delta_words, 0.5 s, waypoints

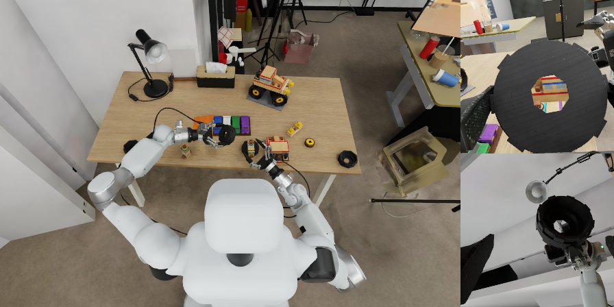R 81 1005 700, -69 -26 68, -51 84 -20, 100. L -11 992 754, 98 17 13, 12 9 -99, 92. Camera 1177, 0 84 55, 100 1 0

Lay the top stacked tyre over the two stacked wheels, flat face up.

R right 0 tipaway 0 open 1 L left 202 down 38 away 26 tipnear 9 ccw 11 tipleft 22 close 15
